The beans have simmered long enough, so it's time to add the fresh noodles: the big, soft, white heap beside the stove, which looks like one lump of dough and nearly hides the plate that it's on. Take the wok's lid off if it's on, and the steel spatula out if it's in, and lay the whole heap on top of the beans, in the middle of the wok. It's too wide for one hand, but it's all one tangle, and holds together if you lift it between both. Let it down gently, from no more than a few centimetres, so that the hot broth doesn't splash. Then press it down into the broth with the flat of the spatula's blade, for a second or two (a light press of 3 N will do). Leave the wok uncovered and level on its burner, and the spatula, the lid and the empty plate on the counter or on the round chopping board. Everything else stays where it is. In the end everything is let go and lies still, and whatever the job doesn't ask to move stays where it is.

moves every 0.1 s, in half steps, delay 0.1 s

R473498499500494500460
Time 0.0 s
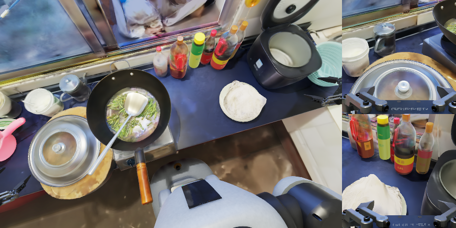C573 R641647328444559558570497571102e656622202 L365654247520561577597499476102e416620132

R447498496499490498460
R427498495499486498460
R422496495499484498467e510466501
R421498495498484499479e512458503
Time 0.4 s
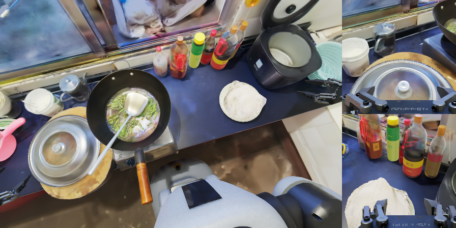C573 R631646327441560554566497575056e656621202 L365654247520561577597499476102e416620132

R448502494497488497489
R448500494499490498500
R435496497499488498500
R419496494499484498500e510474517
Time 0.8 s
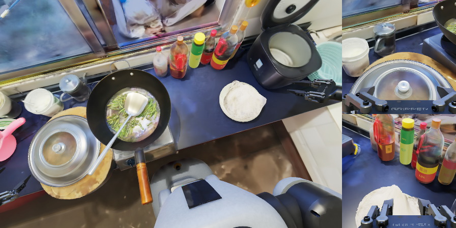C573 R619646327437561548559497580040e658616203 L365654247520561577597499476102e416620132

R443498497499488498500e509472513
R448502494497488497500
R437498495498488499500
R421496493499484498500
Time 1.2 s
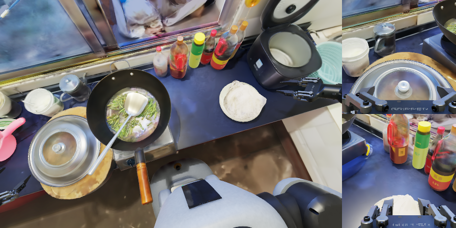C573 R607646326434562542552497585040e659612206 L365654247520561577597499476102e416620132

R446500494499488498500
R445498495498488499500e508478523
R435498497498488499500e509476527
R421498493499484498500
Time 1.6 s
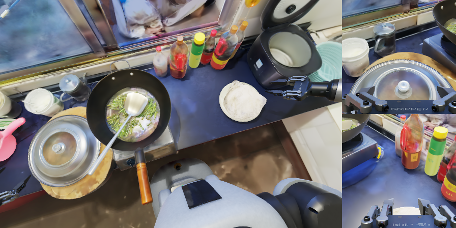C573 R595645325432563536545498589040e661610211 L365654247520561577597499476102e416620132

R446498494499490498500
R446500494499488498500
R436498493501486498500
R422498491501484498500
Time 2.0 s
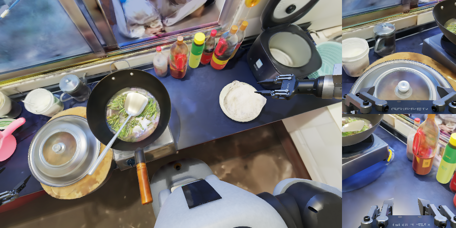C573 R583644324430565530537497593040e662608217 L365654247520561577597499476102e416620132

R446498494499488498500
R446498492499486498500e504480538
R436498493501486496500e502480546
R422500489503482497500
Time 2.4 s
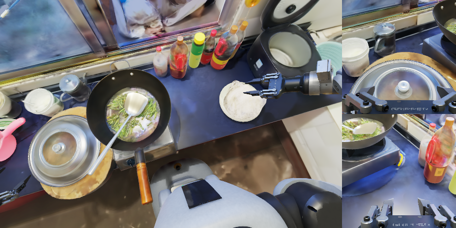C573 R571644323428566524529497596040e663605225 L365654247520561577597499476102e416620132

R445500489501486498500
R447500490501486496500
R437500489503484497500
R423498485503480497500
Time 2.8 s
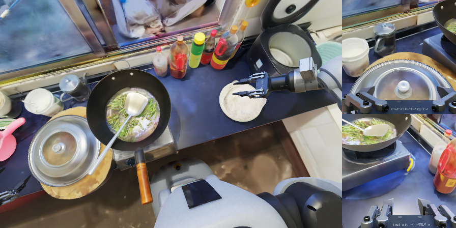C573 R559644322428567518519495598040e663603234 L365654247520561577597499476102e416620132

R449500490503486497500
R447500488503486497500
R437500487505482495500
R424498483506478493500
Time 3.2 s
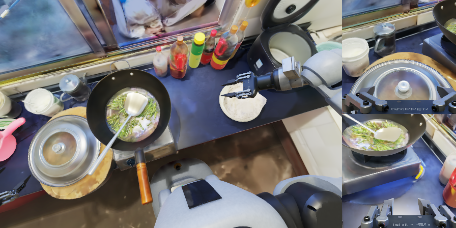C573 R547644320428568511508492599040e661601245 L365654247520561577597499476102e416620132

R449500490504486495500
R449500488505484495500
R437500487507482496500
R426500484508478494500
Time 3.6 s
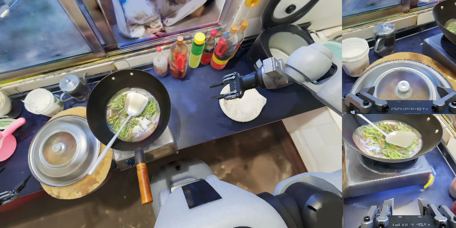C573 R535644317429571505496488599040e658598257 L365654247520561577597499476102e416620132

R450500486505484495500
R451500489507484496500
R441500488510480494500
R428498482510476494500
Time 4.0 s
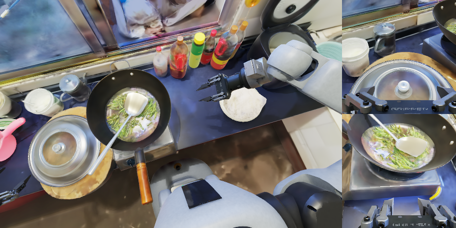C573 R524644314432573500483484597040e652595269 L365654247520561577597499476102e416620132

R428498484512476495500
R429500487512476493500
R431500485512476493500
R431500485512476495500e438460562
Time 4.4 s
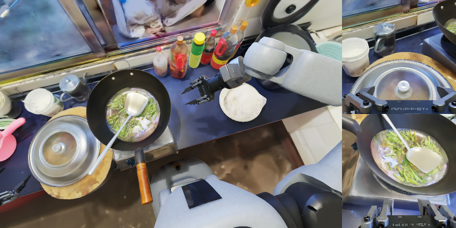C573 R509645310435576494466478591040e642591284 L365654247520561577597499476102e416620132

R430502483512476495500e432456560
R433506486510478492500
R431508485510478492500
R429510485510478492500
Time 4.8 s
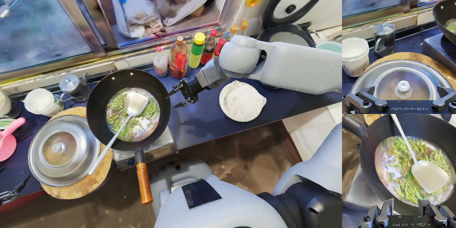C573 R496645306440579490450473582040e629584296 L365654247520561577597499476102e416620132

R429512481512478495500
R453508489507486496500
R455512490505488495500e442468522
R443516489507484496500e425466525
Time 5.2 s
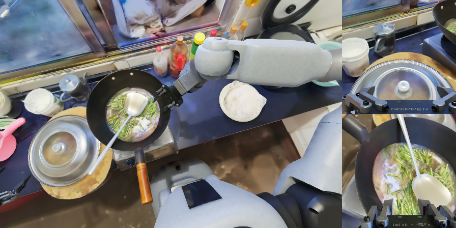C573 R484648302444582487439470574040e614580304 L365654247520561577597499476102e416620132

R432518482510480494500
R453514491507488496500
R453516489507488496500
R444524487507486496500
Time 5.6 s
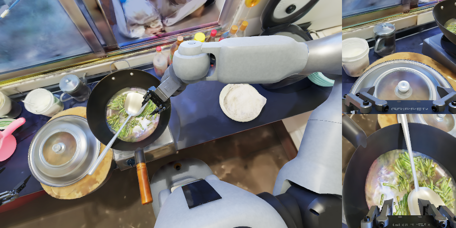C573 R473651299448585486431468565040e600576309 L365654247520561577597499476102e416620132

R435528480507482496500
R455520490505488497500
R465516492505492497500e449488505
R467518493505492497500e451490503
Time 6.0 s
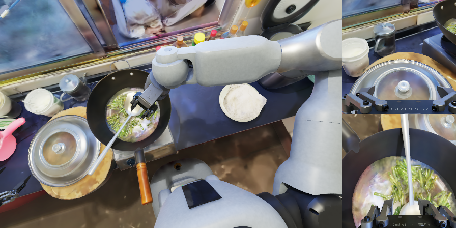C573 R463655296452586485424467556040e587575311 L365654247520561577597499476102e416620132

R467516491503492497500
R474512497502494499500
R478512496502496499500
R483510495502496499500
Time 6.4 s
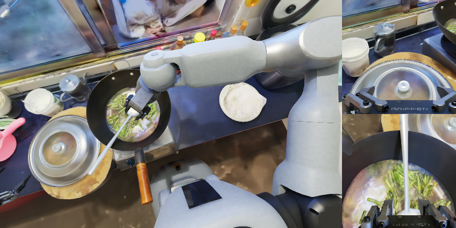C573 R457657294454587484421467552040e579574312 L365654247520561577597499476102e416620132

R486508496
R488508499502498499500
R488508499
R488508499502496499500
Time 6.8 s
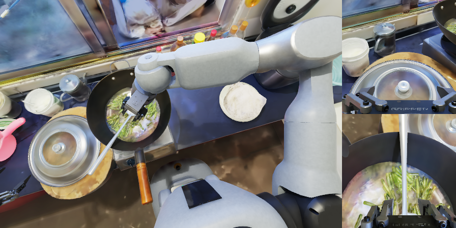C573 R455659293455588485420467550040e576574312 L365654247520561577597499476102e416620132

R489508501
R494506500e493514504
Re499514504
hold
